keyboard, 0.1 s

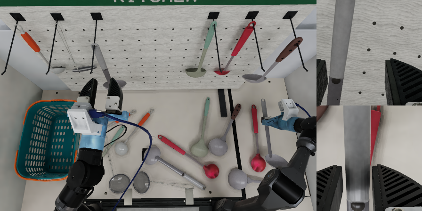R 511 912 244, -14 92 38, 99 13 6, 24. L -148 528 245, 8 0 100, 98 -19 -8, 46. Camera 1021, 1 95 32, 100 -1 0

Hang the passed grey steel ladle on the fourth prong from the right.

R> a6 r3 s1 j1 x24 L> d2 s1 k1 e1 l1 z2
